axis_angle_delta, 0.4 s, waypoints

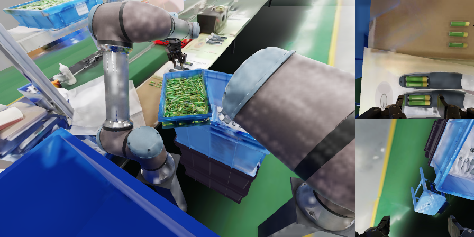R 373 -361 405, 45 2 -89, -1 100 2, 87. L 698 405 90, 0 0 -100, 25 97 0, 52. Camera -269 31 670, 62 30 -73, 29 -95 -14

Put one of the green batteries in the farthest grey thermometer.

right gripper: 8.8
left position: -9.4 10.8 -4.6; rotation: -0.49 -0.78 0.38 0.1; gripper: 5.3
